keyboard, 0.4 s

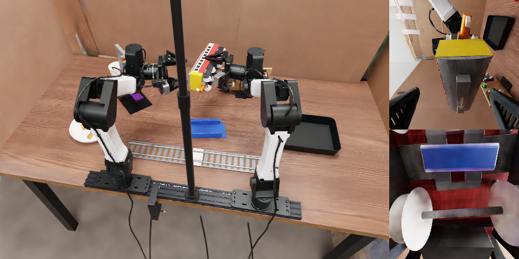R 51 632 872, -94 1 33, 0 -100 3, 68. L -38 619 821, 100 0 2, 0 100 1, 89. Camera 919, 0 75 66, 100 0 0

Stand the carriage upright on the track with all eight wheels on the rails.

R> x41
